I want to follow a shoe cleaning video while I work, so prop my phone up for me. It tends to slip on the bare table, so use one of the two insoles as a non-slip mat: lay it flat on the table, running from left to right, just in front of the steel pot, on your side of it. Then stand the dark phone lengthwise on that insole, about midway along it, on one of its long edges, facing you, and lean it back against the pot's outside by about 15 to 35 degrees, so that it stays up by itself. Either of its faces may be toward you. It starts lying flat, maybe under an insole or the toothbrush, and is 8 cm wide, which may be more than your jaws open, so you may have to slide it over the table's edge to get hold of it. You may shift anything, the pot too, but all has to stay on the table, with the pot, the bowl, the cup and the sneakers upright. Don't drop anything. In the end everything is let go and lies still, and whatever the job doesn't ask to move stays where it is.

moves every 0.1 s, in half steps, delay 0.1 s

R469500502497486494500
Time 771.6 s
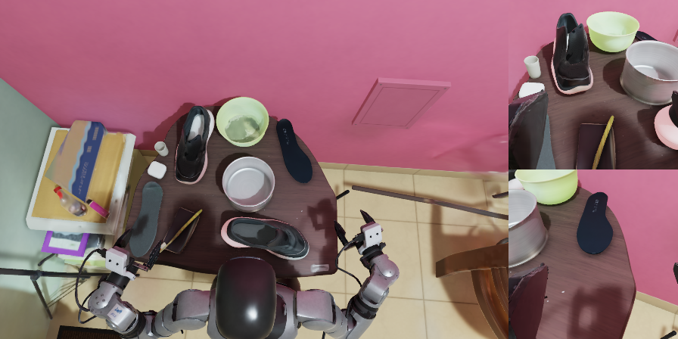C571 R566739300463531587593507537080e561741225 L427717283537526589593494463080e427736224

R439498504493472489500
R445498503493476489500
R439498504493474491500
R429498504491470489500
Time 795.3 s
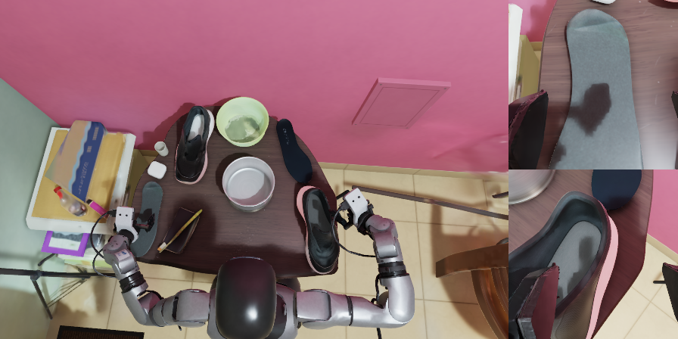C571 R562745310457571556581503558066e580706239 L405768308511566574599496488080e425738237

R508492497507490505500 L495512520493500507500
R508494497505492505500 L496508518493500505500
R509498495506494503500 L494506515495500505500
R508498497504494503513 L496504514
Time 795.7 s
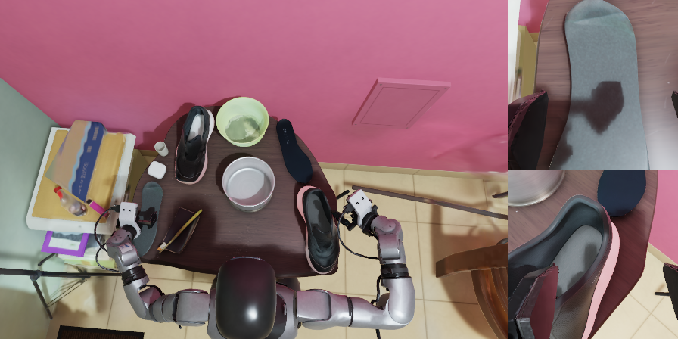C571 R563744310452567556578503563066e580707238 L405772311510571570599497489080e425738241

R508498497504494503513 L496502516497500504500
R506498497504496503508 L498498518499502504500
R507500495504496503500 L498498516497502504500
R507500495 L498496516
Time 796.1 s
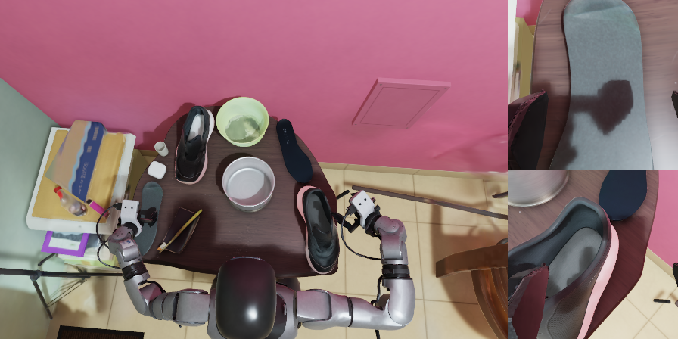C571 R563743310449565556575503566079e580708238 L405774312510573567599497489080e425738243

R506498497504496503500 L498494518499500506500
R506500497 L498494516
R505500497502496502500 L498494514499500504500
R505502497 L496494514
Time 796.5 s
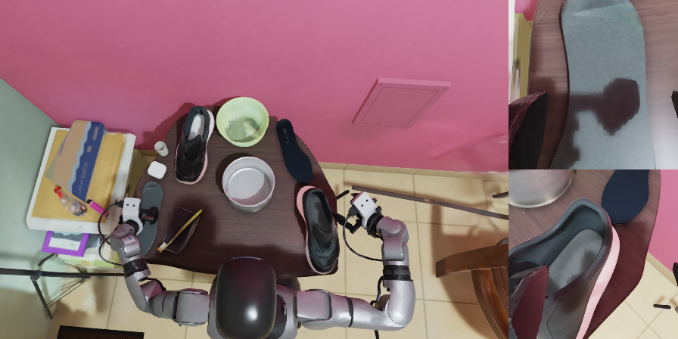C571 R564743309446563556573502568080e580709237 L405776313509575565599498489080e425738245

R505502495502496502500 L496496516499502504500
R505502495 L496494516
R505500495501498504500 L498492516501502504500
R505502497501498504500 L498492516
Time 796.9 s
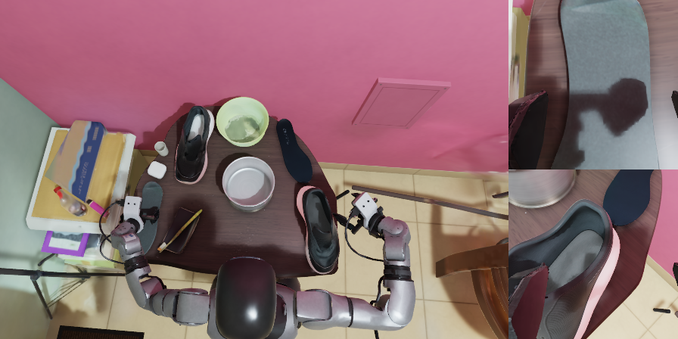C571 R564742309444562556572502570080e580709237 L405778314509577563599498489080e425738247

R506500497 L500492518501502504500
R506502497502496502500 L498492518499502504500
R505502495 L498490516
R503504496 L496488512
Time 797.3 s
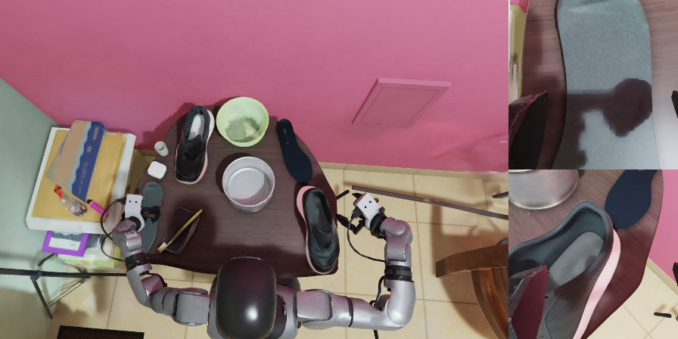C571 R565742309442560555570502571080e580710237 L406779315509578562599498489080e426737249

R503504496 L497486510
R503504496 L496484512506500503500
R503504496 L496482512506500503500
R502504498 L496484512506500503500
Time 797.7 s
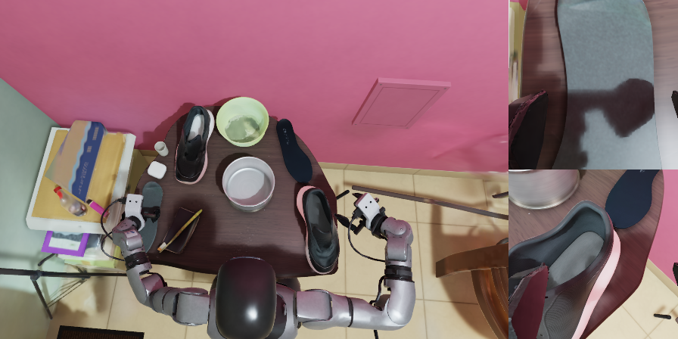C571 R565742309442560555570502572080e580710237 L405779315509579561599498489080e426737249

L498484512
L499488508
L499492504
L498496502
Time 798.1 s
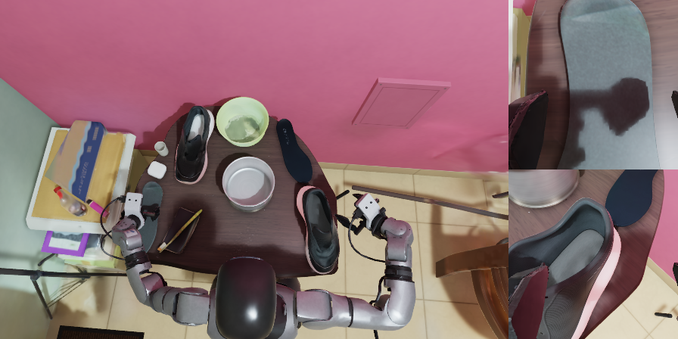C571 R565742309442560555570502571080e580710237 L405778316508578563599499489080e426737250

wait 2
L500504498
L501506496500498500500
L501508494500496500500
L505510493
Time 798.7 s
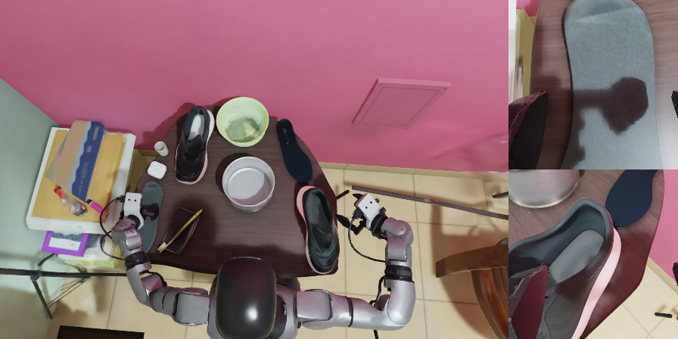C571 R565742309442560555570502571080e580710237 L405778316507577563599500490080e426737249

L507512493498496498500
L507512493500496498500
L507512493500496498500
L505512493500496498500
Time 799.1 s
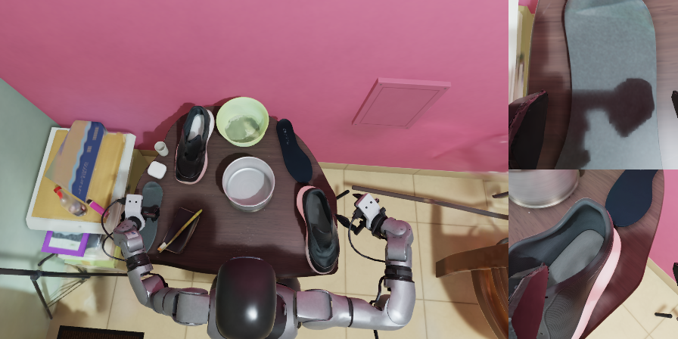C571 R565742309442560555570502571080e580710237 L405779315505577563600500492080e426738248

L505510495
L507512495
L507514495498498498500
L506512497
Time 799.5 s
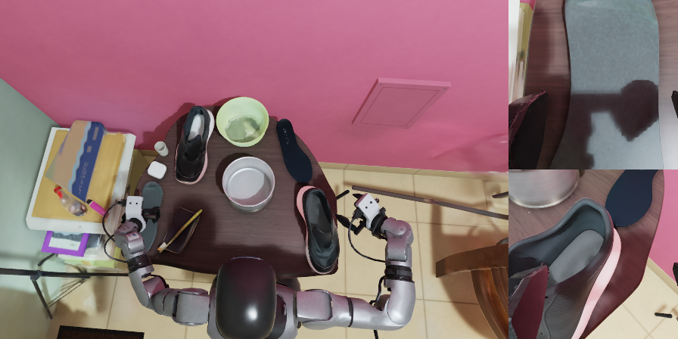C571 R565742309442560555570502571080e580710237 L405780314504577563600500494080e427739247

L506512497
L505514497
L505518497
L505516497
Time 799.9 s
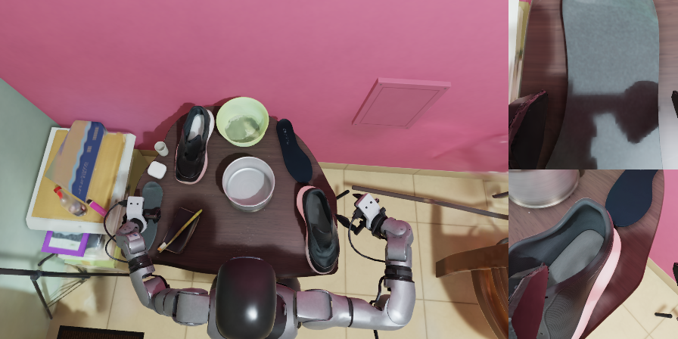C571 R565742309442560555570502571080e580710237 L405781314504577563600500495080e427740247

L505516497
L506516499
L506518499
L506514499
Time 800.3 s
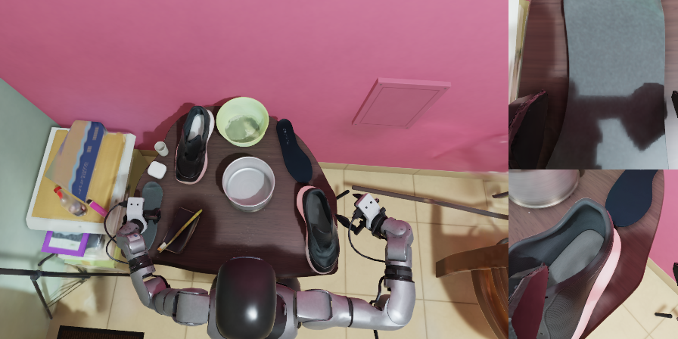C571 R565742309442560555570502571080e580710237 L405783314503578563600500495080e428740247

L506514499
L506514499
L506516499
L506514499
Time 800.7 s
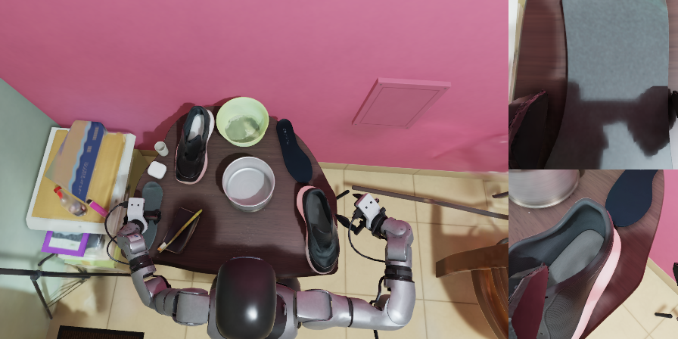C571 R565742309442560555570502571080e580710237 L405784314503577563600500495080e428740248

L508516499
L508520497
L509524495
L509524493
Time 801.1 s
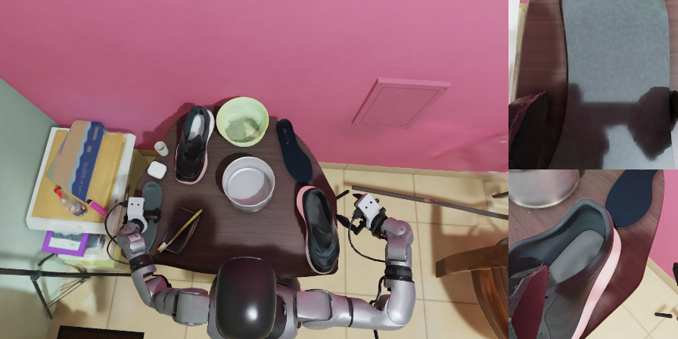C571 R565742309442560555570502571080e580710237 L405784315503576565600500494080e428740248

L500500500500500500500
L500500500
hold
hold
